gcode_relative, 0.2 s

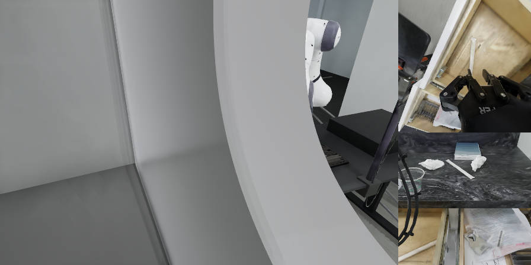R 397 295 -32, -1 -3 -100, 81 58 -3, 40. Camera 842 876 685, -30 -82 -49, -94 35 0

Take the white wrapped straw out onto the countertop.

G91 G1 X2.3 Y-6.8 Z-27.8 A-0.1 B-0.1 C-0.8 S39.6
